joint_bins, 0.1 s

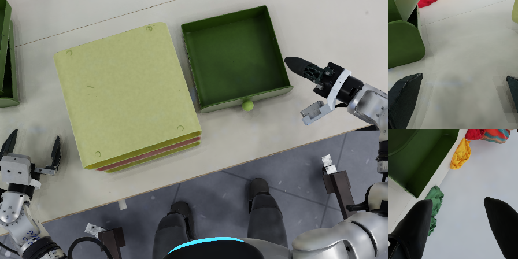R joints -25 -61 -1 24 -80 -53 -27, 339 -220 113, 69 67 -27, -13 49 86, 50. L joints -8 44 24 33 -22 -13 -48, 307 321 24, 93 -29 -25, -33 -93 -14, 82. Camera 132 16 824, 16 -3 -99, -19 -98 0

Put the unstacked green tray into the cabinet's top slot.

121 125 138 129 109 135 109 140 128 128 128 128 128 128 128 255
